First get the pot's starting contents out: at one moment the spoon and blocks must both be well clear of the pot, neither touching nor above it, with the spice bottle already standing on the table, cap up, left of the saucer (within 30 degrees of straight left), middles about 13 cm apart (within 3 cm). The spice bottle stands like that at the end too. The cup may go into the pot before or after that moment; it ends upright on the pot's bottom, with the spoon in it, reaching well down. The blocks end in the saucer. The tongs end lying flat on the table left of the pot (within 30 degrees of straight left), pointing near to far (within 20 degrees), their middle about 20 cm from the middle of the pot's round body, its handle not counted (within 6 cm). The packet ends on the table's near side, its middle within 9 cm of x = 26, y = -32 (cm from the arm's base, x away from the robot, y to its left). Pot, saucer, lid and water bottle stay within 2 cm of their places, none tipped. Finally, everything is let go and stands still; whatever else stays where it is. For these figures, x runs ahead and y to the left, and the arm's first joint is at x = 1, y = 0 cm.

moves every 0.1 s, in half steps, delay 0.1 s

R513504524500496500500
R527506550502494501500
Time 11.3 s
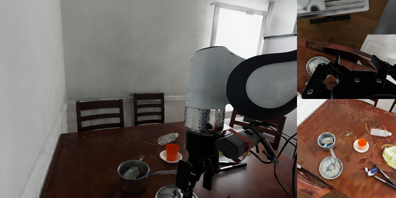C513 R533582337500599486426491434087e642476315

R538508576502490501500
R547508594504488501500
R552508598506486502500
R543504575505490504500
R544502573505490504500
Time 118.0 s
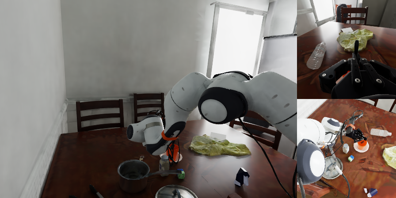C513 R547615491575532558561501421007e559523375

R497546486493506502493
R499544485493506502493
R499542485493506502493
R502542484493506502493
R502540484493506502493
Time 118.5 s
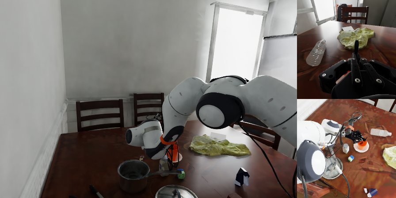C513 R546619490574532559562501421007e558527375

R502536484492506504493
R504532484492506504493
R505526487492508504493
R505524487492508504493
R505524487492508504493
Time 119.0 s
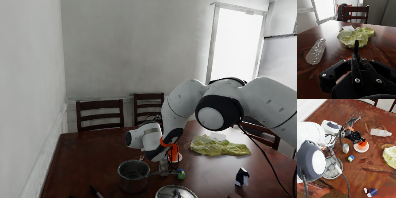C513 R545621490574531559562501421007e557528375

R507524488492506504493
R507524486492506504493
R507524486492506504493
R507524486490506503493
R507524486490506503493
R507524486490506503493
R507524486490506503493
R507524486490506503493
R509522488493506502493
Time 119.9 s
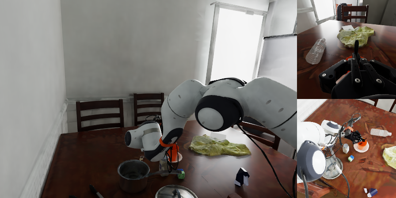C513 R545622489575532558561502421007e557529375

R508516495494504500493
R506508500
R503504503
R501502503
hold
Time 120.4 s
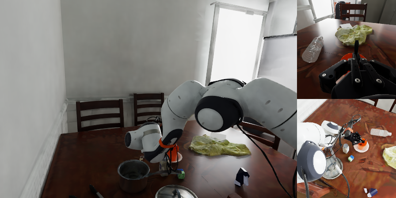C513 R546624488575533557560501420007e557529376

hold
R501502503
R501502503
R501502503
hold
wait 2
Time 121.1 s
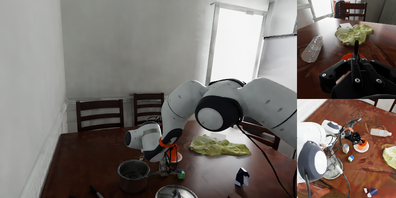C513 R546624488576534556559499420007e558529376

hold
hold
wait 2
R500500500500500500523
R500500500500500500523
R500500500500500500522
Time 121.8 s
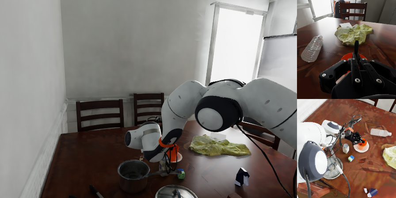C513 R546624488576534556559499420012e558529376

R500500500500500500513
hold
hold
hold
hold
